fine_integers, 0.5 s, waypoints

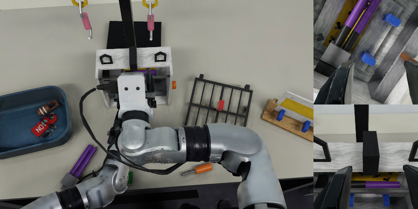R 369 29 196, 97 -2 -22, -2 -100 2, 43. L 339 51 70, 96 -27 -1, -15 -49 -86, 41. Camera 64 3 709, 41 -2 -91, -6 -100 0
36874,2909,19585,24379,-60,19454,4343,33921,5117,7015,-15319,11663,-17651,4135

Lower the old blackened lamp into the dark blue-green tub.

36813,2982,19671,24421,17,19525,4350,36042,6065,9792,-9958,15147,-15393,4216
